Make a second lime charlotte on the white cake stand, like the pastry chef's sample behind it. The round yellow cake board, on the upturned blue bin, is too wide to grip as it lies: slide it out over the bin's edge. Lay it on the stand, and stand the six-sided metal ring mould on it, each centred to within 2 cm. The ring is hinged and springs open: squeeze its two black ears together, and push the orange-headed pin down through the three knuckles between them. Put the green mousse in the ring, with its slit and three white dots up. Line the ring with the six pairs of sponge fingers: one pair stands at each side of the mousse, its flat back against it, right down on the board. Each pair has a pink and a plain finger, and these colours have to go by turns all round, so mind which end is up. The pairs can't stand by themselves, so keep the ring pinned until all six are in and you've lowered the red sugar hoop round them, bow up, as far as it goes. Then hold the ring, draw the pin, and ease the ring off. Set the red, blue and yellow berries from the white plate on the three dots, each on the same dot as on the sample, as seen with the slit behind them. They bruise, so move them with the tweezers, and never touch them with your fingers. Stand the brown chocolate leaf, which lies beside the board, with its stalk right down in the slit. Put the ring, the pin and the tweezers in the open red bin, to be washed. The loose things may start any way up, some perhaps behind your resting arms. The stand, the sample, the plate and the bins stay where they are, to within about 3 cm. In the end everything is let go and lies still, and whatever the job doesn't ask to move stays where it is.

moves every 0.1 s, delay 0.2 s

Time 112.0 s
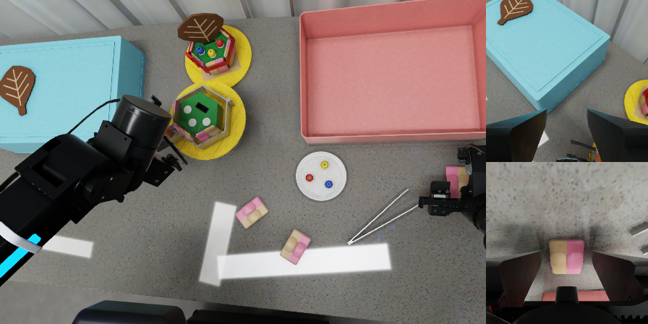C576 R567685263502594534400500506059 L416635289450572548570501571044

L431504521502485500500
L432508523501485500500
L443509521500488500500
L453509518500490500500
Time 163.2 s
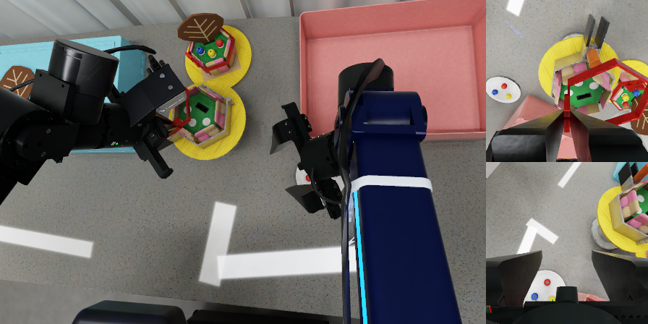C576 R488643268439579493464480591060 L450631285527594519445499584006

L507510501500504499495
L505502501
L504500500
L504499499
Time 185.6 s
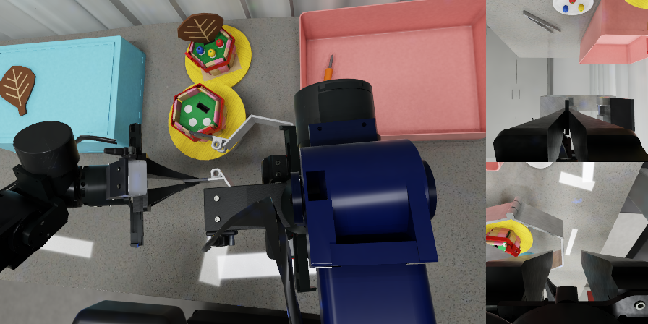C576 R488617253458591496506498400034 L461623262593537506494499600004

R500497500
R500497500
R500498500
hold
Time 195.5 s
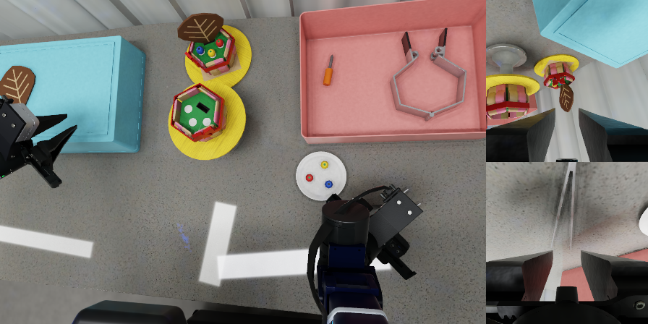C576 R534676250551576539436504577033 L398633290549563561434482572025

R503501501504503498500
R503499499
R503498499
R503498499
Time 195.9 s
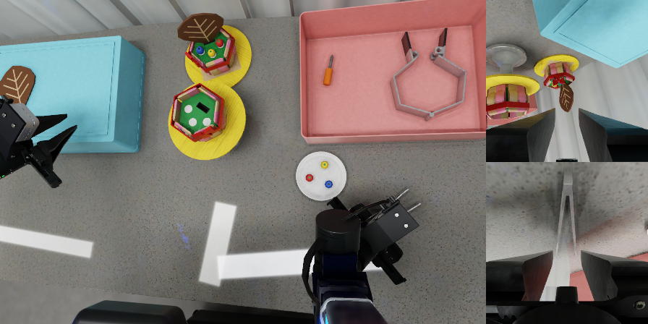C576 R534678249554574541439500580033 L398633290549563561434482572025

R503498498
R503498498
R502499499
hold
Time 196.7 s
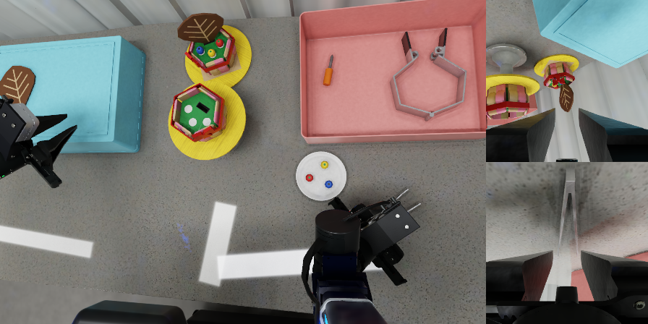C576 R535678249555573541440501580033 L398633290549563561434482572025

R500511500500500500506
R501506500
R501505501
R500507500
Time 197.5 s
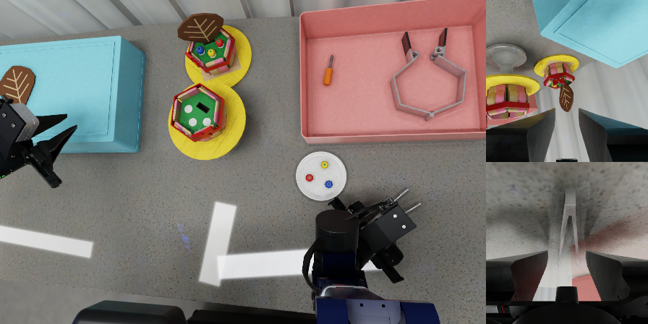C576 R535683249555573541441500580045 L398633290549563561434482572025

R500502500
hold
hold
R499501499
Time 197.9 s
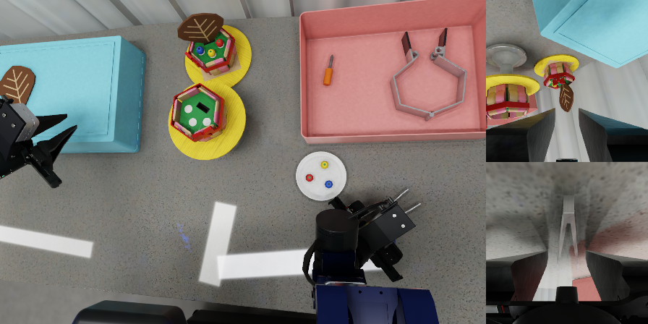C576 R535684249555573541441500581045 L398633290549563561434482572025

R499501498
R499501499
R499501499
hold
R499501499499500501460
R500501500500500501460
R500501499500500501470
R500501499500500500490
R500501500500500500494
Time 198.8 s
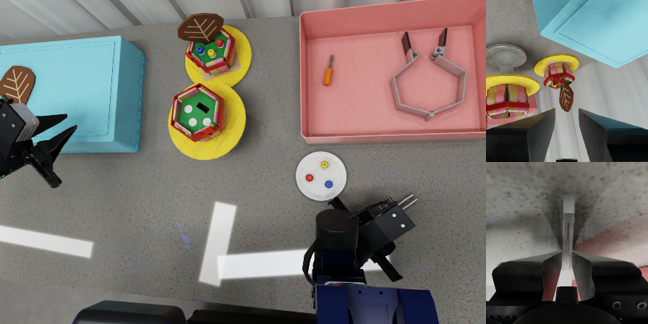C576 R535684249555573541441500580006 L398633290549563561434482572025

R500500500500500500495
R500500500499500500495
hold
hold
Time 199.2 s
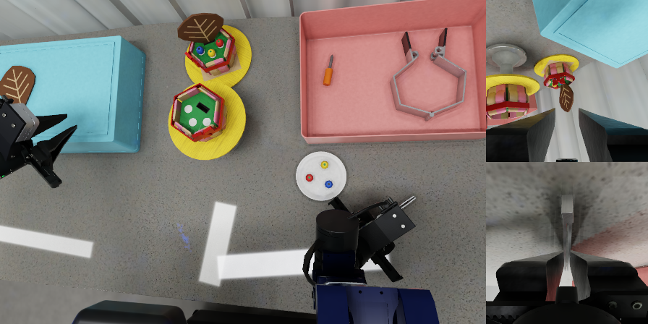C576 R535684249555573541441500580006 L398633290549563561434482572025

hold
hold
R499494499
R499486500
R497471505504503506495
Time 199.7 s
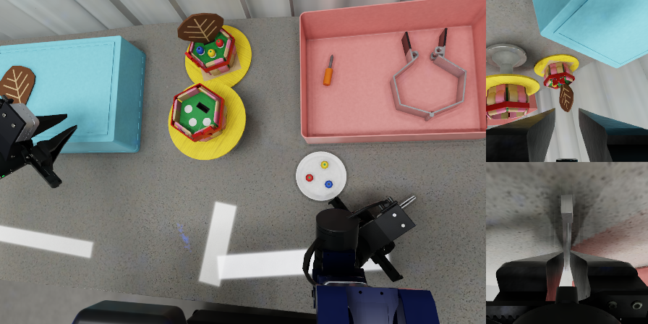C576 R535684249555574540440501580006 L398633290549563561434482572025

R494460508507506513495
R490464510509511521495
R486474509509514526495
R483481508509515529495
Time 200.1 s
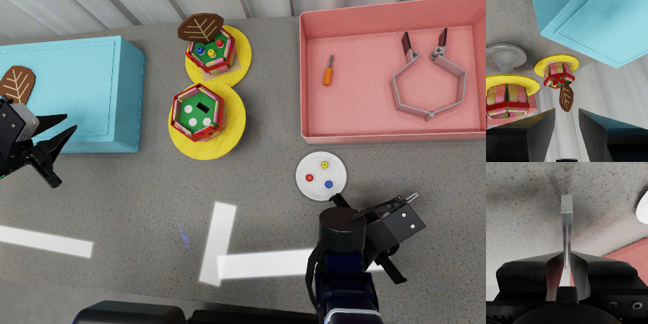C576 R533673251548577542444490582006 L398633290549563561434482572025

R483481510509516530495
R484481512508517530495
R484481512507518530495
R483483512506518530495
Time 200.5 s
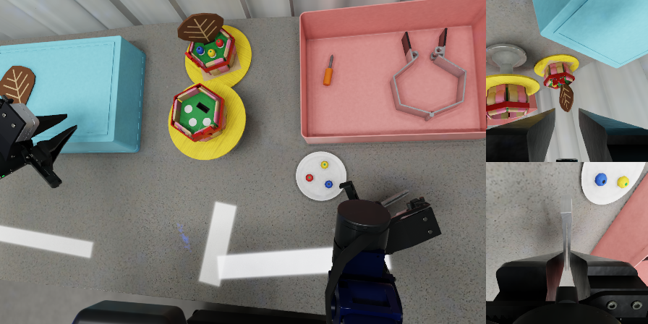C576 R526664255523587544473462588006 L398633290549563561434482572025

R483485512505518530495
R484486512504518530495
R484487512503518530495
R485488513502517530495
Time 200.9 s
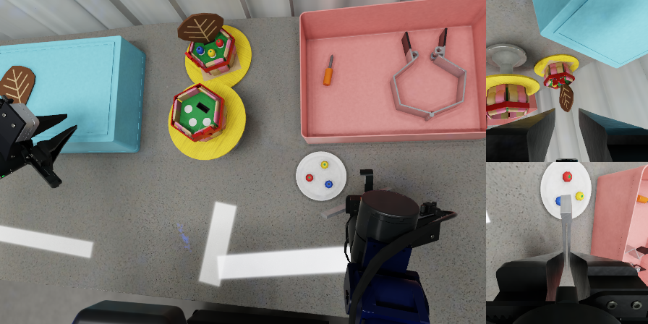C576 R520659258498589546509454588006 L398633290549563561434482572025

R485489513501517530495
R485492512499517530495
R485493512498517531495
R486495512497516531495
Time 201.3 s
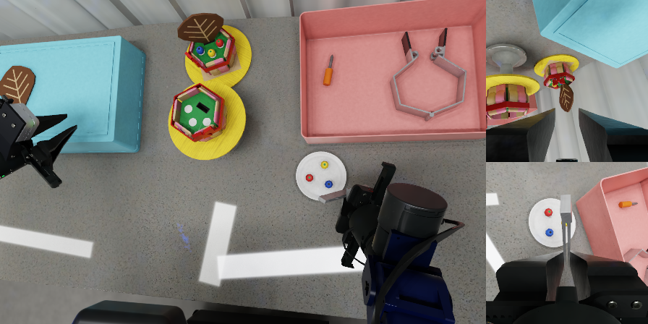C576 R514656261475584549543465583006 L398633290549563561434482572025

R487496513497516531495
R490503512497513526495
R492509511497510522495
R496509508499506513495
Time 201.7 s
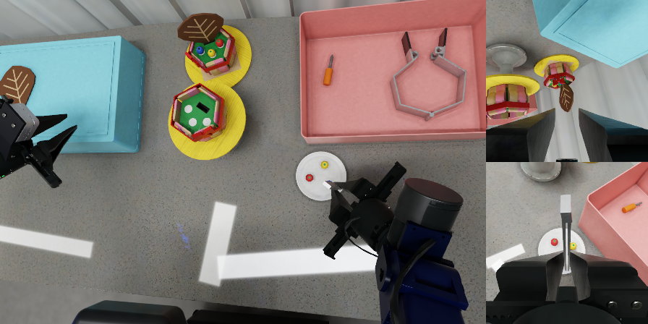C576 R509657264456575550565488575006 L398633290549563561434482572025

R498506506501503506495
R500501506
R501499504
R501497504
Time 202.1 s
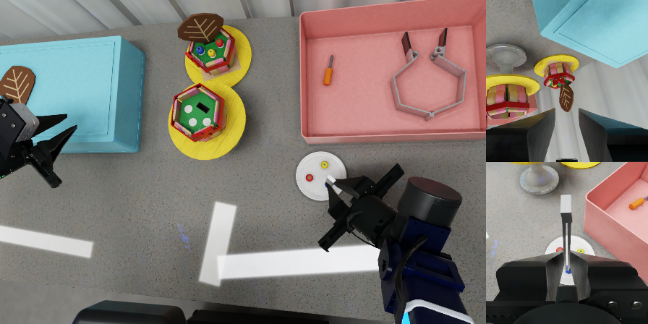C576 R508661265449569551571500570006 L398633290549563561434482572025

R501498504
R500498504
R500497504
R500498503
hold
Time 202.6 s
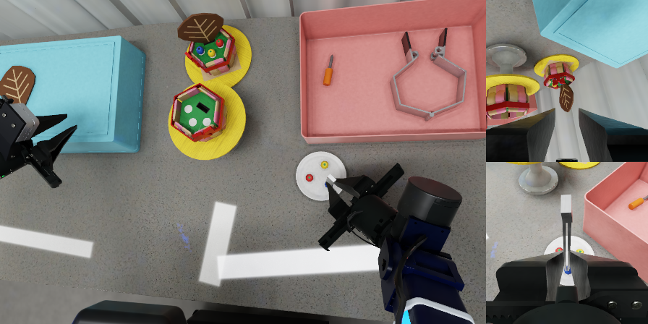C576 R508661266449569552571500570006 L398633290549563561434482572025

hold
hold
hold
R500502499500500500515
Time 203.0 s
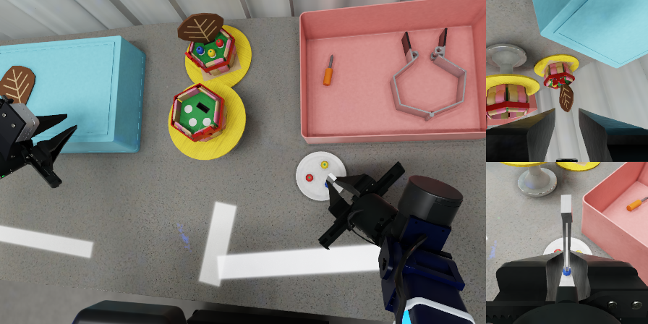C576 R508660266449568552571500570006 L398633290549563561434482572025

R499504499500500500515
R499507499500500500510
R500508499
R500508499
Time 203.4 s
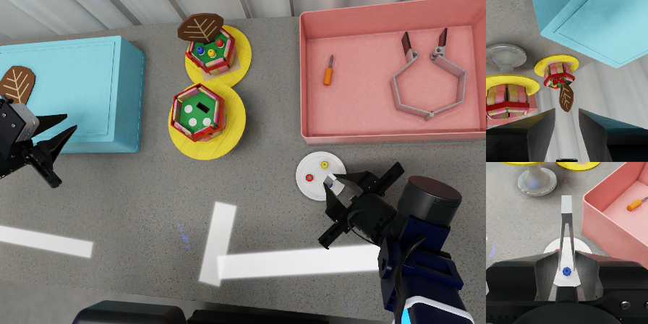C576 R508662266449568552571500570020 L398633290549563561434482572025

R500507499
R501508499
R501508499
R501505499
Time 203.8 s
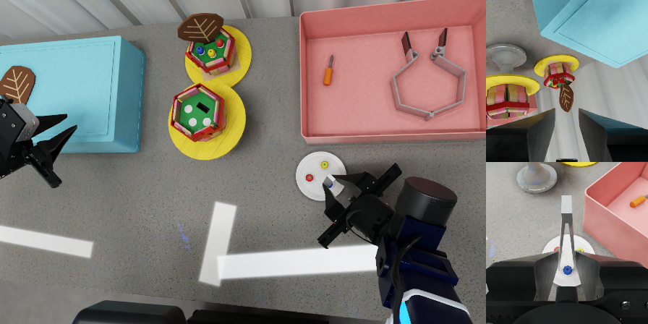C576 R507665266449568552571500570020 L398633290549563561434482572025

R500502500
hold
hold
hold
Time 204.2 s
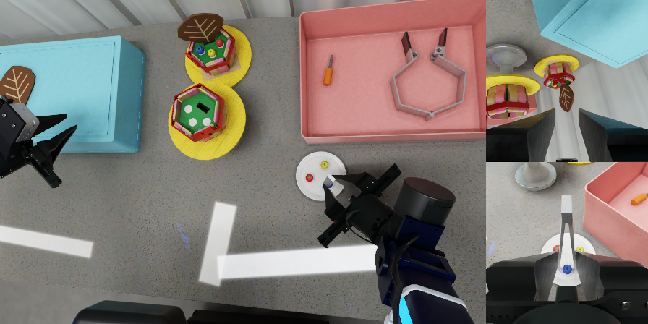C576 R508666266449568552571500570020 L398633290549563561434482572025

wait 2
R500501499500500500489
R500501499500500500489
R501500500500500500494
R501500500500500500495
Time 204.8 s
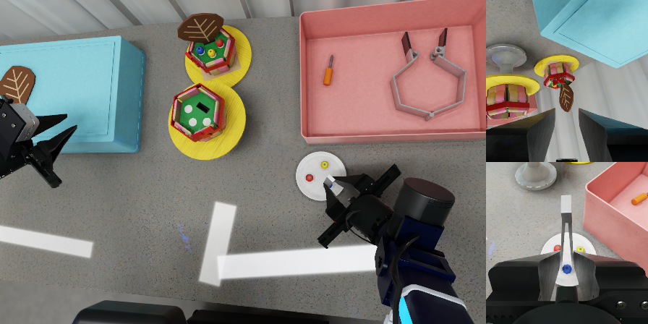C576 R507666266449568552571500570015 L398633290549563561434482572025

R500500500500500500495
hold
hold
hold
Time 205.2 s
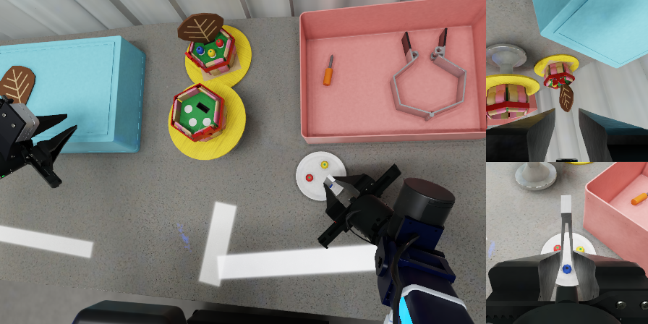C576 R507666266449568552572500570015 L398633290549563561434482572025

hold
R500494500
R500487500
R497469503500498500490
R493454505500497500490
R483443510500493500504
R475440513498491500500
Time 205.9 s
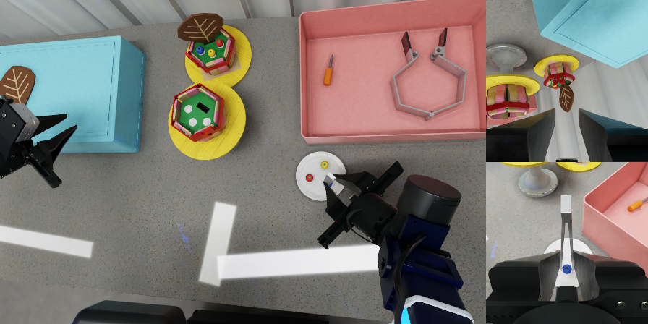C576 R507655268448567552570499571015 L398633290549563561434482572025

R466441517498489500490
R462445519497489500490
R456452521497489500504
R453457522497490500500
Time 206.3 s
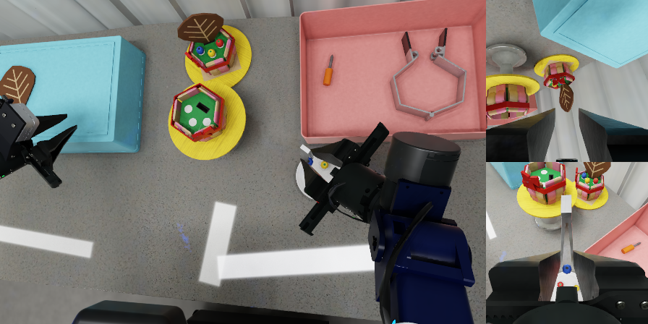C576 R496634275442567546561498579015 L398633290549563561434482572025

R447466523497489500500
R443472525498489499490
R439484526498488499490
R437492526498488499504
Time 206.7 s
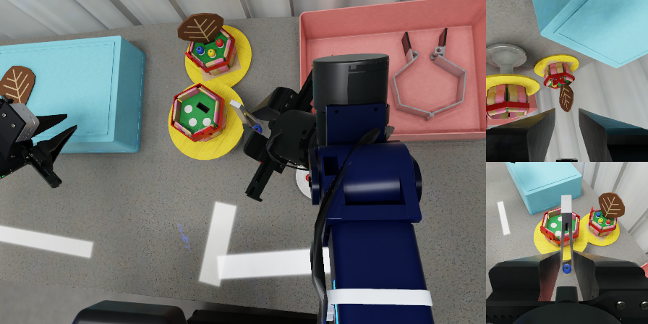C576 R474616286434567534545498589015 L398633290549563561434482572025

R440508524497489499500
R444519522498490499500
R465526514498494499490
R484527506
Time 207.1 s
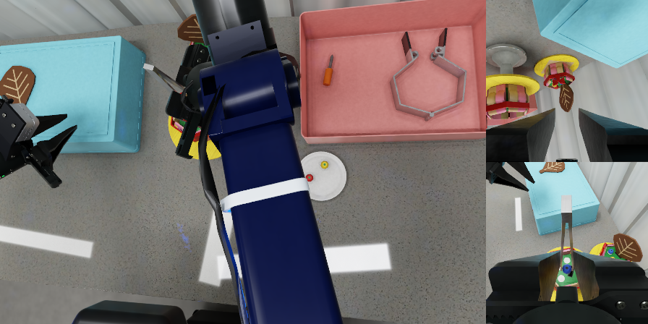C576 R449616297430567522529499596015 L398633290549563561434482572025

R497518505500500499504
R499512505
R500507503501500500490
R500503502
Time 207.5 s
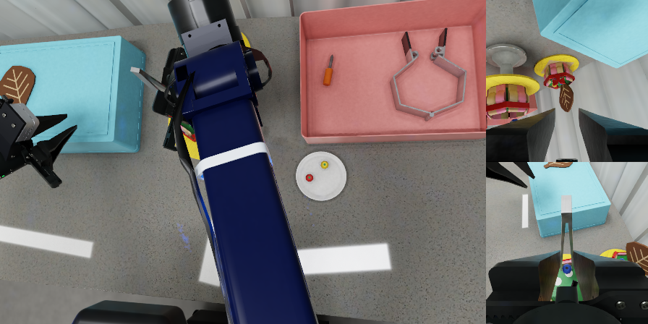C576 R445624298430568519527501596015 L398633290549563561434482572025

R500501502501500500504
hold
R500500502501500500490
R500503503
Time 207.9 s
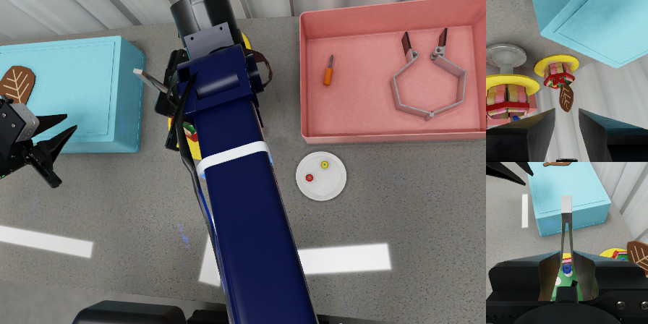C576 R445625298430568519527501596015 L398633290549563561434482572025

R500506504500500500504
R501509502
R500510501500500500490
R500509501
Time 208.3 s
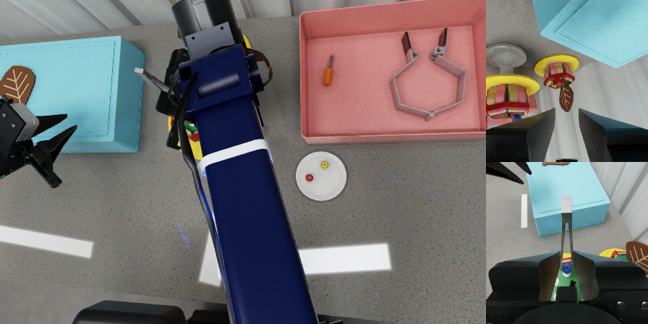C576 R445627299430568519527501596015 L398633290549563561434482572025

R499508501501500500504
R499508501
R500508501500500500490
R500507501
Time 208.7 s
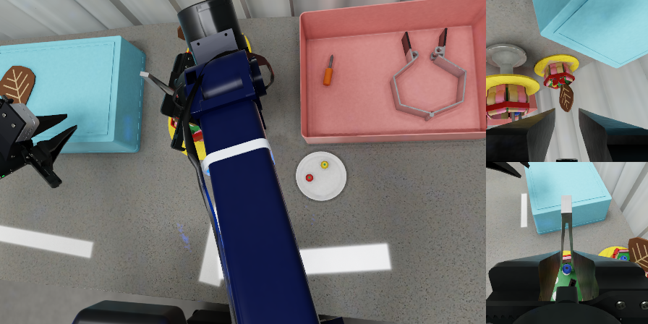C576 R445630299430568520527500596015 L398633290549563561434482572025

R500505500500500500504
R500502500
R500501500500500500490
hold
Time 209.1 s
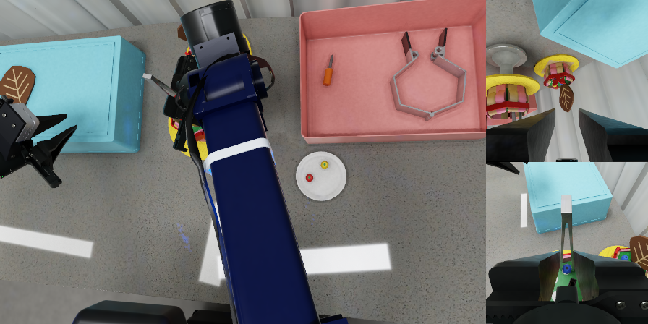C576 R445631299429568520527500596015 L398633290549563561434482572025

R500501500500500500504
R500501500500500500514
R500501500500500499505
hold
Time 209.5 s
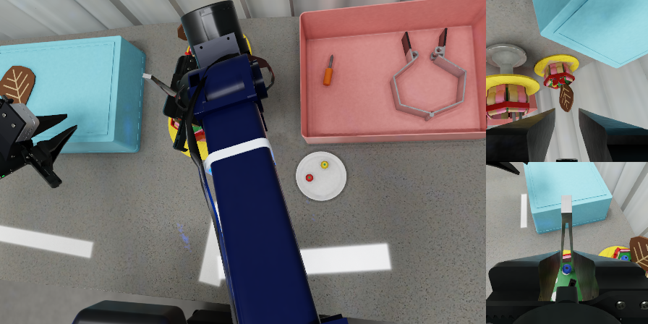C576 R445632299429568520527500596019 L398633290549563561434482572025

hold
hold
hold
hold
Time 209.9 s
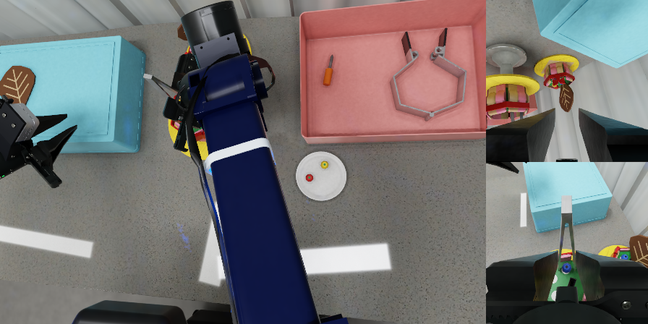C576 R445632299430568520527500596020 L398633290549563561434482572025

R500496500
R500491500
R500482500
R500476499
R501471498
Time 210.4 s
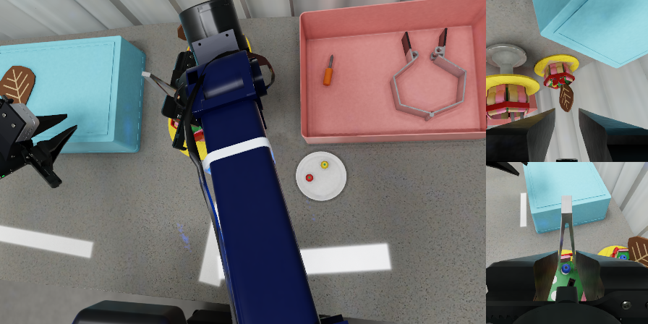C576 R445629299430569520527500596020 L398633290549563561434482572025

R502470496
R512471484500503501500
R522472473500506502500
R531476469501508504500
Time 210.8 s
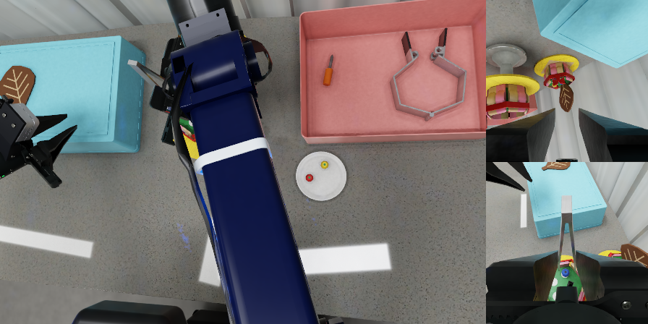C576 R446619297430569520527500596020 L398633290549563561434482572025

R538483470503510504500
R543495468502511505500
R546499468503512505500
R551510472504513506500
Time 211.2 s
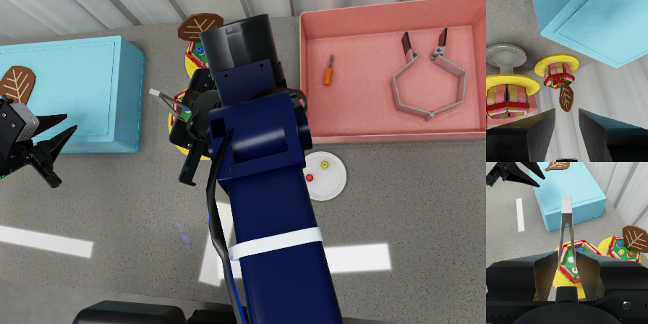C576 R461614283431566528538501592020 L398633290549563561434482572025

R554519475505513506500
R554532484505513505500
R551539490506512504500
R547545498507510504500
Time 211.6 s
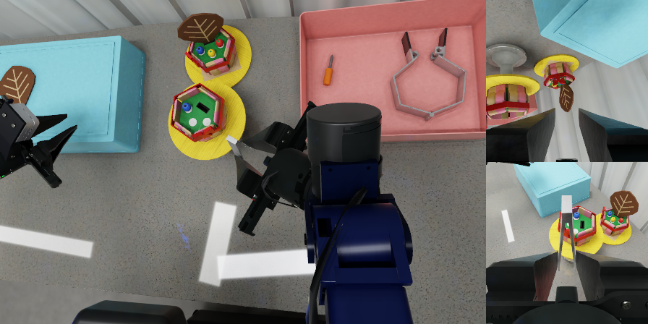C576 R482624272434562542555502584020 L398633290549563561434482572025

R544547503507509503500
R539550508507508503500
R536551510507507502500
R525541510507505501500
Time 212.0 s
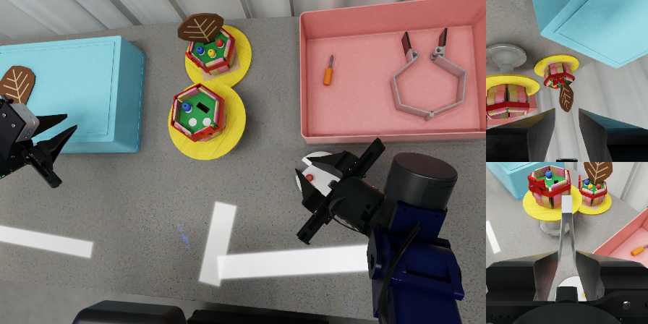C576 R500645271438558553566502575020 L398633290549563561434482572025

R515531508506503500500
R505516506505500501500
R502509503503500501500
hold
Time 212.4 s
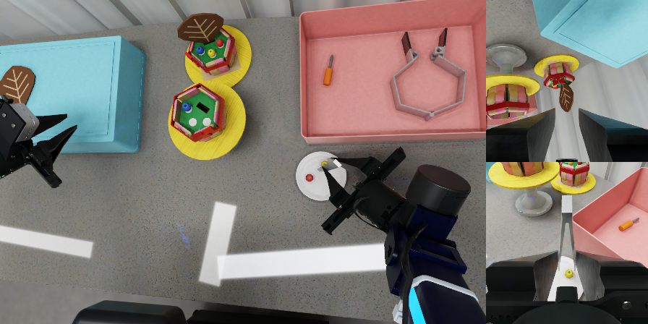C576 R508661273441556559571500571020 L398633290549563561434482572025

R499498501
R499497500
R499497499
R499497499
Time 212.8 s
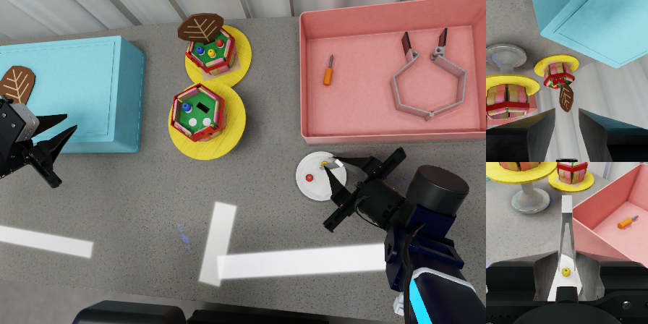C576 R508662274441555559571499571020 L398633290549563561434482572025

R499497499
R499497500
R499498500
hold
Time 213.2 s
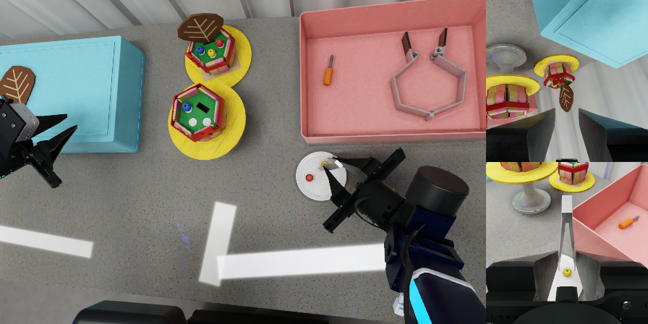C576 R508661274441554559570499571020 L398633290549563561434482572025

hold
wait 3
R499501500
R499501499
R499505499
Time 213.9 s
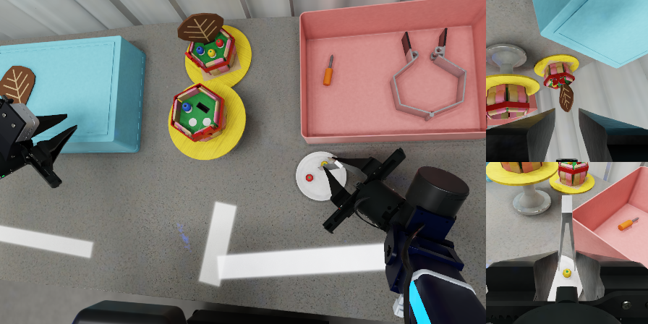C576 R508661274441554560570498571020 L398633290549563561434482572025

R499508500
R499509500
R500509500
R500509500
